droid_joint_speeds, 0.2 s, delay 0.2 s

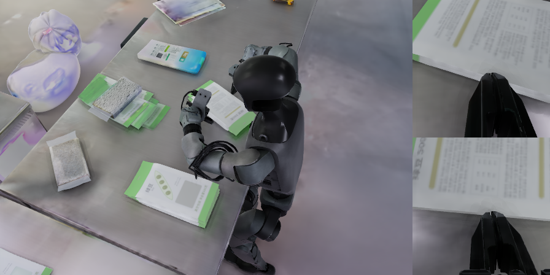R joints -36 -81 59 45 54 -38 76, 219 -303 41, 16 60 -78, 96 -27 -1, 0. L joints -80 8 -67 35 -39 25 -39, 273 -165 42, -7 -79 -61, -100 9 0, 0. Camera -53 554 950, 25 -53 -81, -91 -42 0

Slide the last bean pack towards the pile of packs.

[-0.01, 0.17, 0.00, 0.12, -0.04, -0.06, -0.04, 1.00, 0.06, -0.12, -0.01, 0.20, 0.03, -0.14, -0.02, 1.00]
